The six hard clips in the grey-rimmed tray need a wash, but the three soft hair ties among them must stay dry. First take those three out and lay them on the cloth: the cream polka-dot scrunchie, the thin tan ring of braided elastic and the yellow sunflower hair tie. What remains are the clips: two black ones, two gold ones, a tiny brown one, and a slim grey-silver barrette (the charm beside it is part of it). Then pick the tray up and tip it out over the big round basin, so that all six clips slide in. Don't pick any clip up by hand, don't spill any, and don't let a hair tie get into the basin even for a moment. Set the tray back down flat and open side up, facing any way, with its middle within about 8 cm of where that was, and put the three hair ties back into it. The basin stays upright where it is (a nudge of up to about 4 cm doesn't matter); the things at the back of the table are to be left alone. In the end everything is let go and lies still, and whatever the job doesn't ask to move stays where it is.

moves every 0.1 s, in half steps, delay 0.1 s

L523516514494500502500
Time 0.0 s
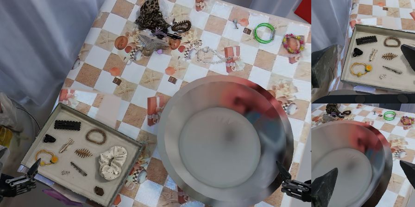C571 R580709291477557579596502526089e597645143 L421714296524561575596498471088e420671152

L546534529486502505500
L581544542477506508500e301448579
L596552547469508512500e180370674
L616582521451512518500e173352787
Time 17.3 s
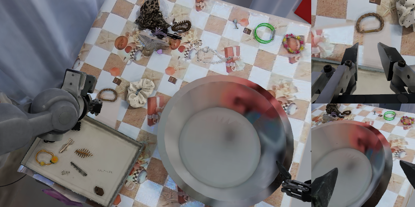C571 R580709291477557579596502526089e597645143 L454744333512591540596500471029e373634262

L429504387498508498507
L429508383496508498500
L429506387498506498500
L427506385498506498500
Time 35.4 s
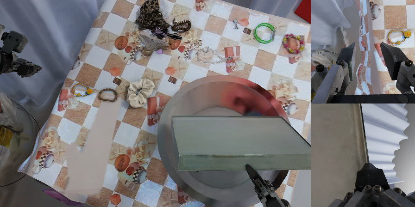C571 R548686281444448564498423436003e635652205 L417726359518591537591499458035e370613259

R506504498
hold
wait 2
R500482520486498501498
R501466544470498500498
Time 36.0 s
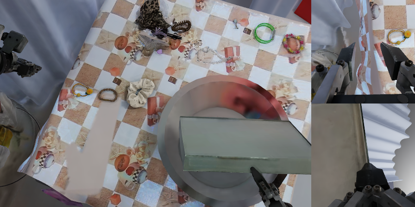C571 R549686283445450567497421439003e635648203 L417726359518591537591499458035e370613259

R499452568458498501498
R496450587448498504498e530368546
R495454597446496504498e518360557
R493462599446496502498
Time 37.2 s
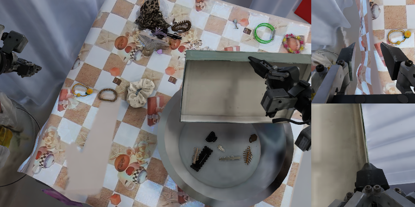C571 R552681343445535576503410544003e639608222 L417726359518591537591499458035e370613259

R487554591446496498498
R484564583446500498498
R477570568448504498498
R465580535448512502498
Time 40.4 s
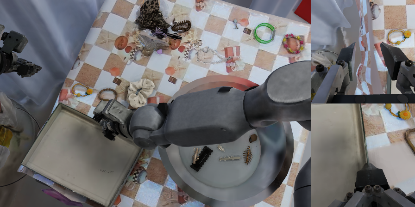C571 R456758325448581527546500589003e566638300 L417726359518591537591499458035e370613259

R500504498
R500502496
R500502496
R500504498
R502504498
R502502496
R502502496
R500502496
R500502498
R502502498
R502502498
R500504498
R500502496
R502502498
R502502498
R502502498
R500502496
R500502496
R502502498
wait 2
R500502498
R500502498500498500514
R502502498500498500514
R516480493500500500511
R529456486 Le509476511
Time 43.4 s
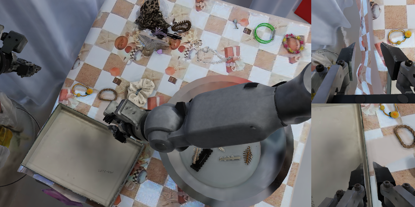C571 R469741319448581528547500588015e582625297 L418727359517591538591500458035e372610262

R582402464504510504509 L570554473e521504537
R587406463504514504509 L580562472e525512544
R593414463504514506513 L582572464498500500500
R597418463504514506508 L582574464
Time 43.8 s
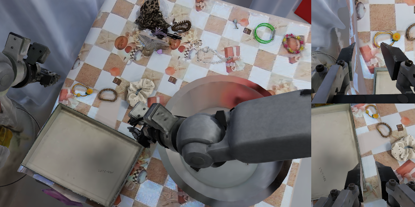C571 R486722313448578535554498584026e602613286 L432739355517591538591500459035e376613269

R604424466504516504511 L572566471
R604426466504514506508 L562556475
R598432471504512504510e608484362 L541544485
R592438473502512504506 L531536488
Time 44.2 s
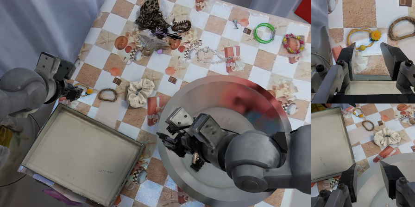C571 R505709307450576542562497579037e621607268 L444749350518591537591499459035e381618276

R569450481502510504506 L514518495e504520506
R551462488502508502500 L502506500e498512498
R525480492 L498500504
R508492499
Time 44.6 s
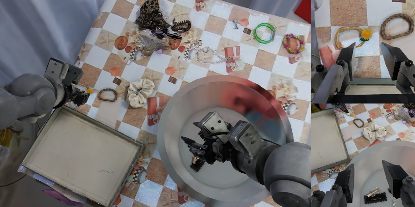C571 R518700304451574546566497575043e635608245 L447753349518591537591499458035e382621278

hold
hold
hold
hold
hold
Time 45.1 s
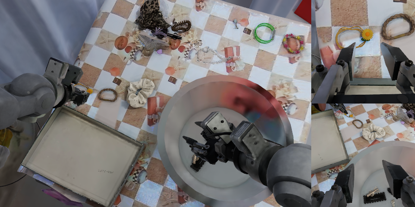C571 R518700304451574546566497575044e635608243 L447753349518591537591499459035e383622278

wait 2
L505520512
L512540523
L512542521
L505534516
L501524510
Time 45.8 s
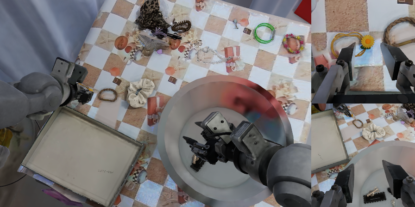C571 R518700304451574546566497575044e635608243 L449760353517591537591500458035e387625282

L500518506
L500512504
L502510502
L502508500e498512496
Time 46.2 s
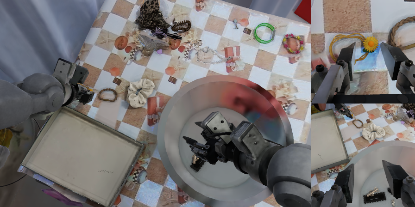C571 R518700304451574546566497575044e635608243 L448763354517591537591500459035e388628283

L502506500e496512496
L500502500500500500464
L498502498500500502464
L500502498500500500475
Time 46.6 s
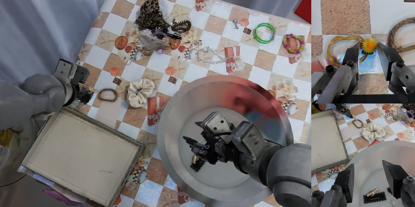C571 R518700304451574546566497575044e635608243 L449764354517591538591500459021e388629283

L502500496500502500480
L502482496500502500480
L502464496498500498480
L502438500
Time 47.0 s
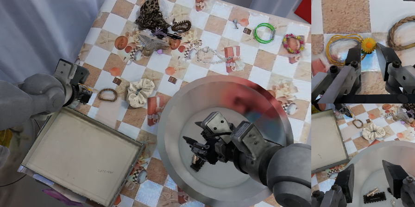C571 R518700304451574546566497575044e635608243 L449762353517591537591500458020e387628282

L504422502
L508448503e478486480
L508482501e489504489
L504502494
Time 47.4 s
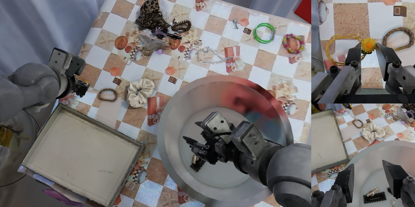C571 R518700304451574546566497575044e635608243 L449751354518591537591500458020e383623279

L502502494
L500500498
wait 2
L496484476
L490470453
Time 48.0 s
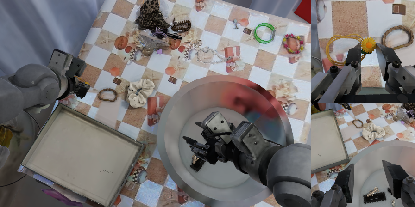C571 R518700304451574546566497575044e635608243 L449751353517591537591500458020e382623277

L486478417
L486492393
L487506379
L489510380e452518417
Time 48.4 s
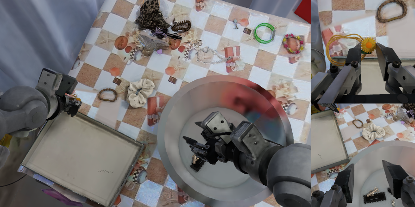C571 R518700304451574546566497575044e635608243 L444748337517591538591500459020e374621267

L491532406e470528442
L497552430
L499550464
L497546480
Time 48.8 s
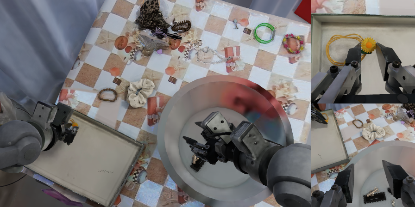C571 R518700304451574546566497575044e635608243 L442754321518591537591499458020e369625257

L498534496
L498526498
L500514500500500500516
L500506500500500500516e500510496
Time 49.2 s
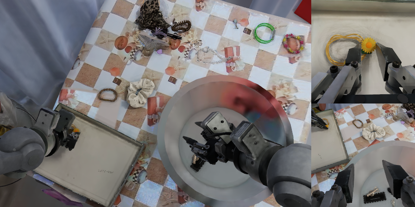C571 R518700304451574546566497575044e635608243 L442761320518591537591500458021e370628260

L500504500500500500514e498508494
L498502500500500500505
hold
hold
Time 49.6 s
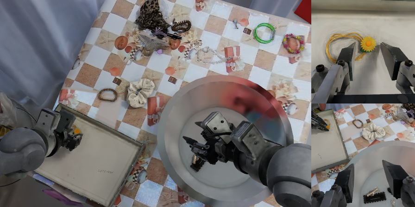C571 R518700304451574546566497575044e635608243 L442761320518591537591500458035e369628258

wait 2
L500472500
L500442500
L523418516
L542408531502498500500
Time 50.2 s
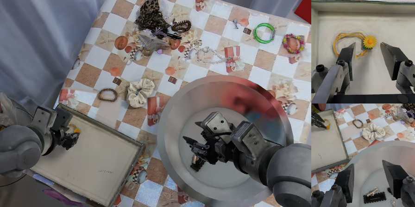C571 R518700304451574546566497575044e635608243 L442752320517592536591500458035e369627258

L570438555504492498493e521506541
L589474567504490498493e544526579
L591502569500488500490
L586508576500486500494
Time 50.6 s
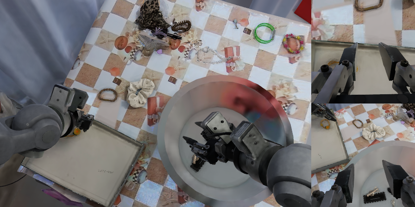C571 R518700304451574546566497575044e635608243 L457745332514592538594500465028e375628268

L567520569502488500500
L549534559502490500500e552548548
L523540536500492500500e534546526
L510538523
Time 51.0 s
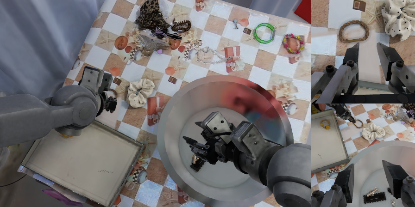C571 R518700304451574546566497575044e635608243 L469750343512591539596499472025e386635280

L501524512
L502508504
hold
hold
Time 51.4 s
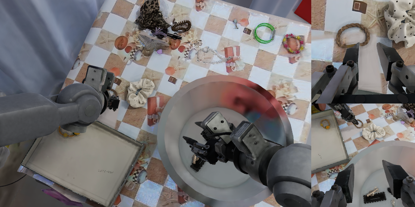C571 R518700304451574546566497575044e635608243 L469753345512591539596500473025e388638282

hold
L505516512500490500500
L508532521500480500500
L508536521500484500500
L501532518500490502500
L497524512
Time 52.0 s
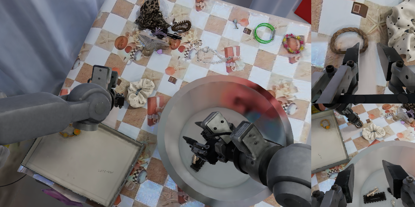C571 R518700304451574546566497575044e635608243 L471758349508591541598500482025e393642285

L501520508
L498516506
L500512502e500514496
L500510500e500514494
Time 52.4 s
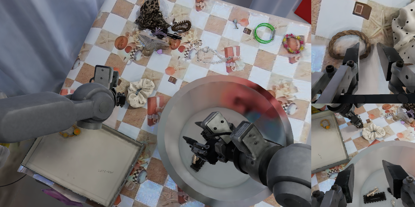C571 R518700304451574546566497575044e635608243 L471762350507591541599500484025e395644286

L500510498
L496510500
L500508500
L502506500500500500475
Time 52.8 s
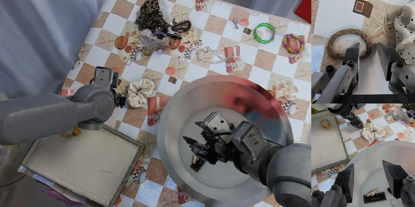C571 R518700304451574546566497575044e635608243 L470764350506591541599500484025e395646285

L500506500500500498475
L500504498500500500485
L498502498500500500491
L498478498500500500491
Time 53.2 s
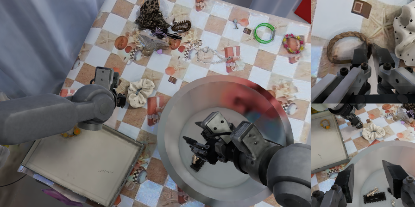C571 R518700304451574546566497575044e635608243 L471764351507591541599500484009e394646285

L498452498500500500491
L502416502
L506394502
L508430501e479486486
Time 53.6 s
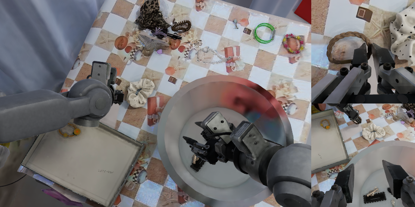C571 R518700304451574546566497575044e635608243 L470753350506591540599500484009e392642284

L508476501e491506491
L501504492
L500500496
hold
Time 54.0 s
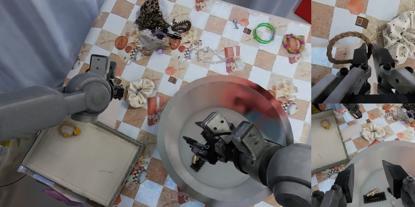C571 R518700304451574546566497575044e635608243 L471747350507591541599500484009e388640281

hold
L494484470
L488470443
L485476407
L485490381
L482510365e451522432
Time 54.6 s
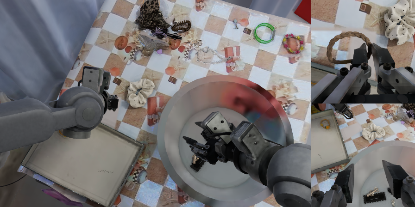C571 R518700304451574546566497575044e635608243 L466743335506590542599501485009e382639274

L484518367e455530429
L490546396
L496572426
L495572458
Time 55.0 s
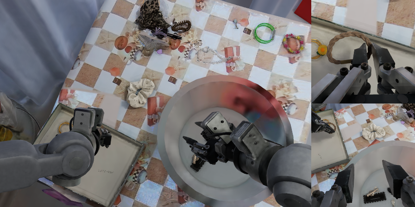C571 R518700304451574546566497575044e635608243 L463751315507590542599500484009e376644265

L494562478
L498540498e506526496
L496532496e504522494
L500516500498500500515
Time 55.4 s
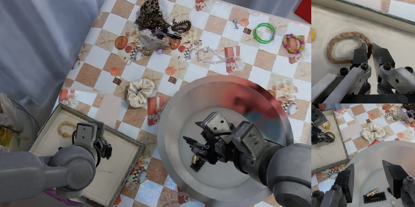C571 R518700304451574546566497575044e635608243 L462760313507591541599500484009e377649264

L500506502498500500515
L502500502500500500512
L502500502500500500505
hold
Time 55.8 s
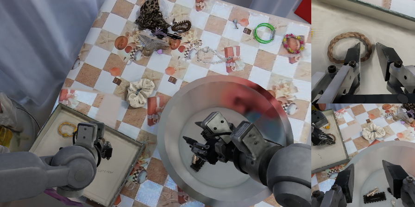C571 R518700304451574546566497575044e635608243 L463761312507591540599500484023e377649264

hold
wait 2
L500468500
L500438500
L516408521500506498514
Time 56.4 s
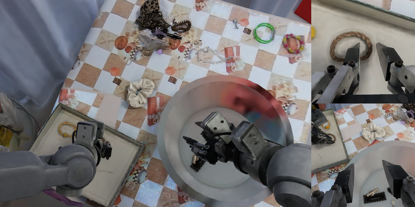C571 R518700304451574546566497575044e635608243 L462756313506592540599500484023e377647265

L527398536498510500514
L544430577496518502540e521492535
L562470600492530503533e545506561
L559496614488530503540
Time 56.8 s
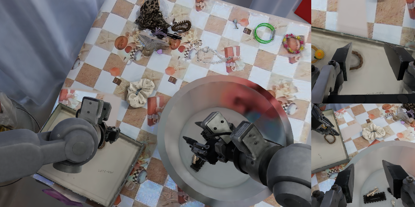C571 R518700304451574546566497575044e635608243 L472743323511594532595500469061e381643271

L553500618488532507527
L544502609490526507516
L537504597492518505506e581426586
L519508571496510504500
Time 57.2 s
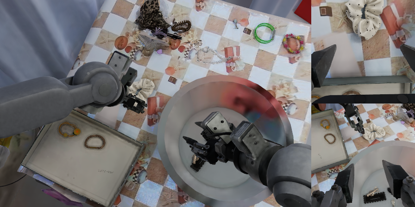C571 R518700304451574546566497575044e635608243 L485744342515597521586497449087e394640286

L504508558500504506500
L500512524e525480518
L497504508
L494500502
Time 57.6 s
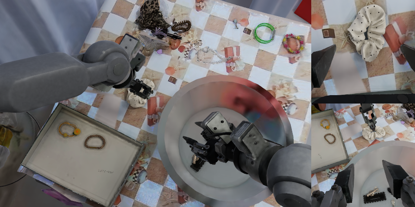C571 R518700304451574546566497575044e635608243 L485744349513597521585500448087e402633294

hold
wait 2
L502530504
L505556508
L504568506
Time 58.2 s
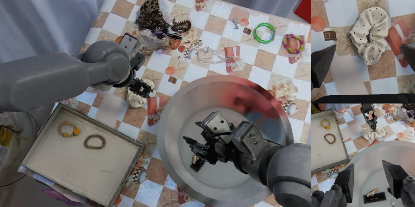C571 R518700304451574546566497575044e635608243 L486749350513597521585500448087e405634295

L505562508e538504519
L503546510e536488521
L495534510
L497522510
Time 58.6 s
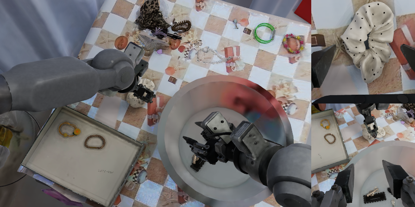C571 R518700304451574546566497575044e635608243 L487758351513597520585499448087e410635297

L500520504e523486512
L502512502500498500460e523474514
L494502504502500502460
L496498504502500500460
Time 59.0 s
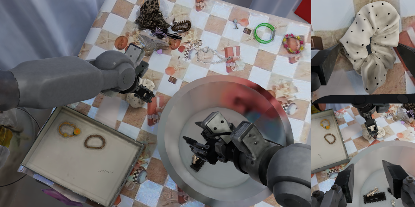C571 R518700304451574546566497575044e635608243 L487761353513597521586500449064e414633300

L500500498500500500460e515476509
L502500498500500500460e521470512
L500498500500502502460
L498482498
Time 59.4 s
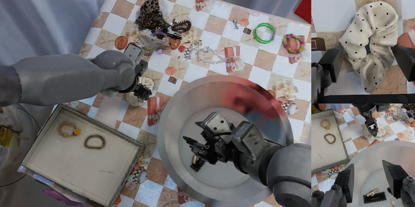C571 R518700304451574546566497575044e635608243 L487761353513597521586500449063e416628301

L500464496
L502440500e496446500
L504426500e496434498
L502450502
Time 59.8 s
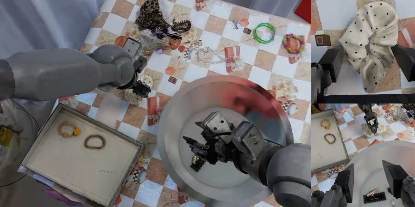C571 R518700304451574546566497575044e635608243 L487753352513597521586499449063e415623301

L500484498
L497504492
L498502496
L498502496
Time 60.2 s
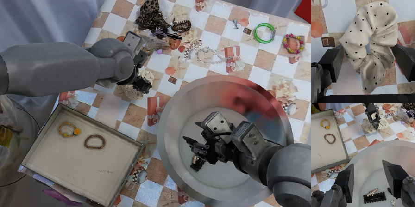C571 R518700304451574546566497575044e635608243 L487748353513597521586500449063e414618300

L498502496
L498502496
L500502496
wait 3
L488488471
L474476444
L461480413
L456492389
L452500373
